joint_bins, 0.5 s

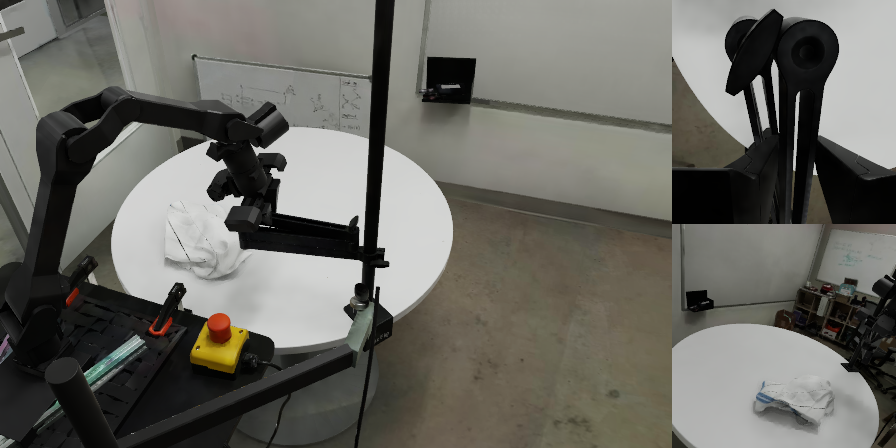R joints -27 118 89 -44 5 -121, 397 -222 243, 20 -21 -96, 98 7 19, 19. Camera -356 -614 937, 72 24 -65, 33 -95 1

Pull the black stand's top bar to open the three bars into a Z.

123 121 118 132 124 112 56
